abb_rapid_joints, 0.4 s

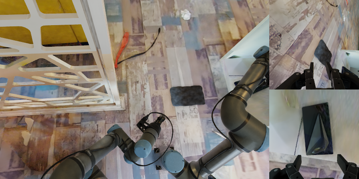R joints -136 -137 -41 -94 90 33, 460 -910 148, -3 -1 -100, -98 -20 3, 88. L joints -141 -92 -140 10 98 -92, 252 -216 124, 59 -48 -65, 43 -49 76, 34. Camera 103 -1 1144, 32 -6 -95, -7 -100 4
T_ROB_R: MoveAbsJ [-135.6,-136.8,-40.9,-94.2,89.9,32.7], vmax, fine, tool0;
T_ROB_R: g_MoveTo 87.6;
T_ROB_L: MoveAbsJ [-141.2,-92.1,-139.9,10.1,98.0,-92.1], vmax, fine, tool0;
T_ROB_L: g_MoveTo 34.3;

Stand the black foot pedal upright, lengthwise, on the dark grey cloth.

T_ROB_R: MoveAbsJ [-136.4,-139.0,-38.7,-94.2,89.9,31.9], vmax, fine, tool0;
T_ROB_L: g_MoveTo 34.7;
